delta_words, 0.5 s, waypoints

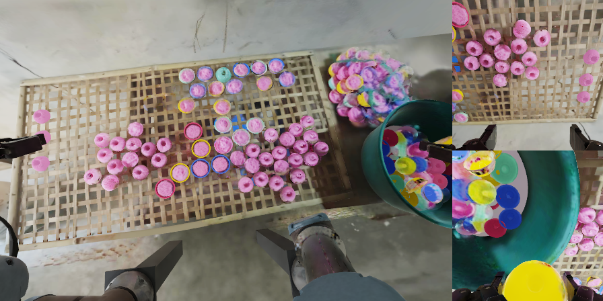R 563 509 153, -11 86 50, -99 -3 -17, 72. L -418 449 130, -5 87 50, -100 0 -10, 86. Camera 800, 4 97 24, 100 -4 0

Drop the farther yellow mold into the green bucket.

R right 61 down 78 near 4 tipnear 1 cw 4 tipright 2 close 40 L up 1 away 1 tipaway 0
